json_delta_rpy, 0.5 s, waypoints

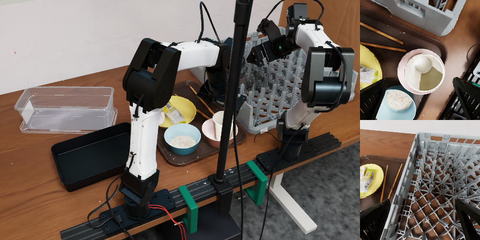R 283 -309 218, 74 16 -65, 20 -98 -1, 94. L 175 -109 137, 15 -30 -94, -90 -44 0, 93. Camera -550 377 811, 69 -32 -64, -42 -91 0

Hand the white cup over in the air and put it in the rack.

{"right": {"position": {"x": 0.7, "y": 0.2, "z": 0.2}, "rotation": {"roll": 0.1, "pitch": -0.1, "yaw": 0.4}}, "left": {"position": {"x": 3.4, "y": 0.8, "z": -5.9}, "rotation": {"roll": 0.5, "pitch": 0.4, "yaw": -0.4}}}
